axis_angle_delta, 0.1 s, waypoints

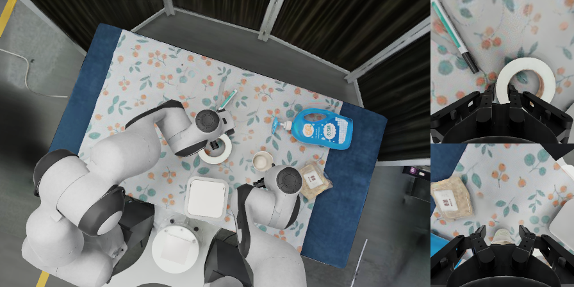R 451 -210 101, 1 0 -100, -69 72 -1, 70. L 513 58 24, 0 0 -100, -67 -74 0, 25. Camera 370 -30 1372, 9 4 -100, 42 -91 0

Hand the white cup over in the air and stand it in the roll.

right position: 4.9 4.8 2.5; rotation: 0.00 0.05 -1.00 11.1; gripper: 8.5
left position: 0.0 0.0 0.0; rotation: 0.33 -0.61 -0.72 0.5; gripper: 0.0
